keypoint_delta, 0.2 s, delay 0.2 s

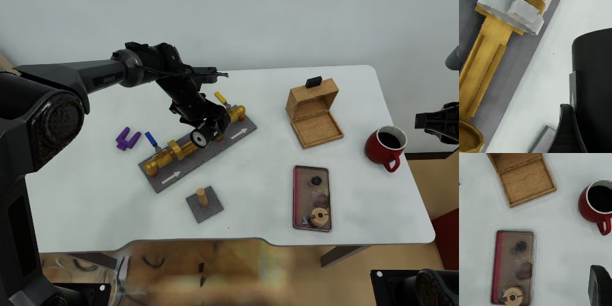R 306 370 248, 0 85 53, 100 4 -5, 12. L -62 567 387, 38 92 -1, 85 -36 -38, 50. Camera 728, -3 87 48, 100 3 0

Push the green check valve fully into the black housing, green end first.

R499493499504497504495497504 L453502500455517574538468565
